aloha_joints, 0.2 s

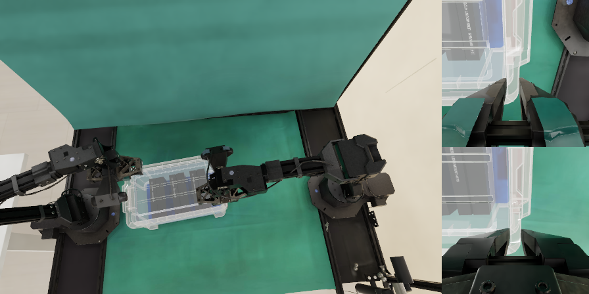R joints 3 16 -13 0 88 87, -21 -29 202, 0 -2 -100, 8 -100 2, 12. L joints 23 -30 35 0 87 108, 74 279 204, -3 4 -100, -9 100 4, 12. Camera -181 -14 985, 39 -3 -92, -10 -100 -1
[0.409, -0.515, 0.613, -0.005, 1.518, 1.877, 0.17, 0.047, 0.278, -0.229, 0.006, 1.543, 1.523, 0.17]

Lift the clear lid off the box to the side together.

[0.186, -0.558, 0.584, -0.007, 1.565, 1.661, 0.04, 0.153, 0.269, -0.276, 0.007, 1.584, 1.630, 0.02]
